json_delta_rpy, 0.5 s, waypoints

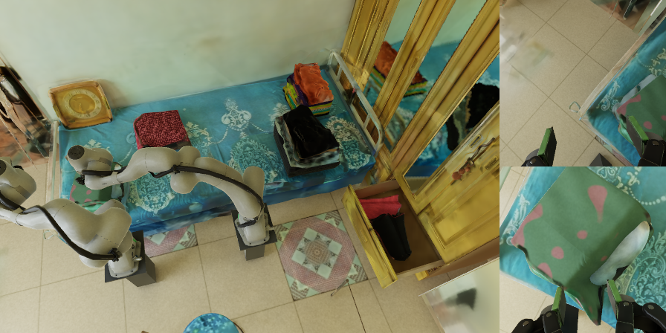R 320 420 681, 22 17 -96, 59 -81 0, 56. L 210 691 892, 32 38 -87, 77 -64 0, 88. Camera -715 -168 2207, 51 -12 -85, -23 -97 0

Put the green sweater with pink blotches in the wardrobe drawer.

{"right": {"position": {"x": -12.8, "y": 6.2, "z": -1.9}, "rotation": {"roll": 0.0, "pitch": -0.1, "yaw": 0.1}, "grip": 0.63}, "left": {"position": {"x": 0.2, "y": -0.2, "z": 0.1}}}
